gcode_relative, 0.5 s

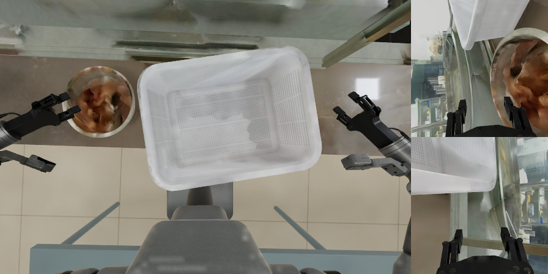R 395 -401 196, 78 49 -38, 42 3 91, 59. L 389 351 191, 54 -77 -33, -33 17 -93, 59. Camera 296 -2 709, 1 -2 -100, 0 -100 2

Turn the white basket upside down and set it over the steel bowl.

T1 G91 G1 X16.6 Y16.4 Z-11.0 A-1.0 B-13.3 C16.1 S58.6
T2 G91 G1 X-48.2 Y-67.4 Z-3.0 A-4.3 B-10.0 C-0.3 S58.9
